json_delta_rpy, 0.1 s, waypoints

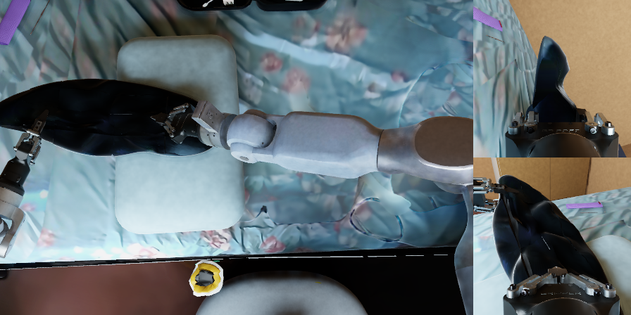R 552 320 207, 36 77 -53, 91 -42 0, 0. L 552 572 229, 95 -29 -14, 1 -42 91, 51. Camera 200 130 1092, 27 -1 -96, -3 -100 0

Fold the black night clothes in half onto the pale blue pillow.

{"right": {"position": {"x": 0.2, "y": -0.1, "z": 0.0}, "rotation": {"roll": -0.1, "pitch": -0.1, "yaw": 0.2}}, "left": {"position": {"x": 0.1, "y": -4.1, "z": 4.0}, "rotation": {"roll": 0.9, "pitch": 0.0, "yaw": -0.4}, "grip": 0.13}}
